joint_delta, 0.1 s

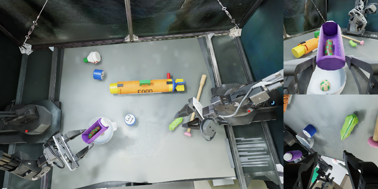R joints 17 -31 72 47 -6 -89, -71 -182 107, -17 77 -62, -60 -58 -56, 51. L joints -70 14 56 -101 -90 19, -105 201 132, 49 -87 -7, -87 -50 2, 52. Camera -181 -17 835, 32 -1 -95, -9 -100 -1

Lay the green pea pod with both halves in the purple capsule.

R402496481487650542501 L498504509497501501483
